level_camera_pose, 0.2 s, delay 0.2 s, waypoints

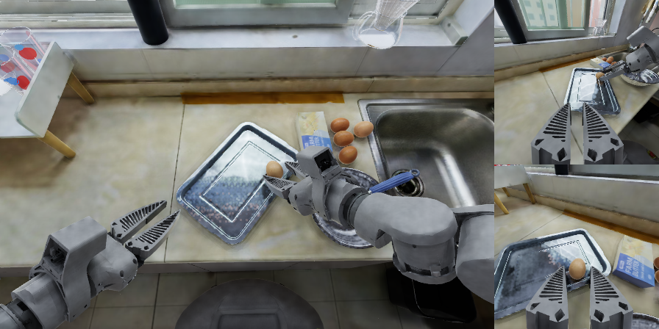R 78 529 247, -39 71 59, 83 0 55, 59. L -163 473 133, 44 57 70, 85 0 -53, 29. Base. Camera 560, 0 89 46, 100 0 0
R519632312461571559583500555059 L459618283544557570585500447029 B500500500

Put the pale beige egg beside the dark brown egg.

R518633313461571559583500555046 L459618283544557570585500447030 B500500499
